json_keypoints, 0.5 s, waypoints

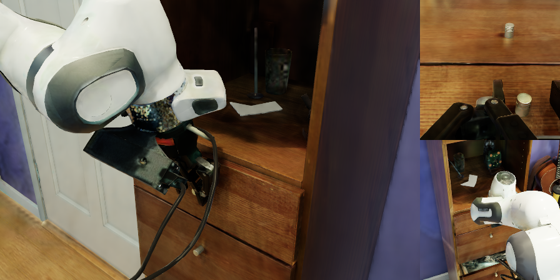R 562 -9 -72, 34 4 -94, -10 99 1, 44. Camera 183 -435 306, 63 64 -45, 71 -70 0
{"arm": {"points": [521.5, -14.1, 40.9, 565.0, -41.2, -72.3, 558.6, 22.6, -71.8]}}

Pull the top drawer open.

{"arm": {"points": [520.9, -13.6, 41.1, 561.8, -20.1, -72.0, 559.8, 0.2, -72.1]}}
